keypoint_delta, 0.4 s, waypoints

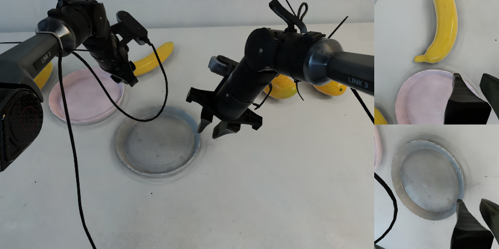R 25 494 383, -40 91 7, 90 41 -18, 25. L -167 494 553, 9 91 40, 64 25 -72, 31. Camera 564, -3 78 62, 100 4 0

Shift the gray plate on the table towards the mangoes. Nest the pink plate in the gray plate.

R500500500504502499496498501 L511499413409505485424495474
